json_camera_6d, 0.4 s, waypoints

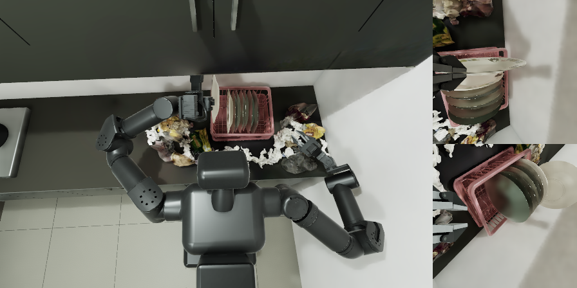R 403 -46 1091, -51 -65 57, 64 -73 -26, 22. L -24 -192 977, 33 -26 91, 94 9 -32, 3. Camera 1238, 0 -30 -95
{"right": {"position": [0.403, -0.046, 1.091], "rotation": [-0.580, -0.230, -0.782, 0.637, -0.726, -0.259], "gripper": 0.022}, "left": {"position": [-0.024, -0.192, 0.977], "rotation": [-0.002, -0.963, -0.270, 0.943, 0.088, -0.321], "gripper": 0.003}}

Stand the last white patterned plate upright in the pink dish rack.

{"right": {"position": [0.403, -0.046, 1.092], "rotation": [-0.580, -0.230, -0.782, 0.637, -0.726, -0.259], "gripper": 0.022}, "left": {"position": [0.025, -0.175, 1.031], "rotation": [-0.049, -0.986, -0.160, 0.938, 0.010, -0.348], "gripper": 0.000}}
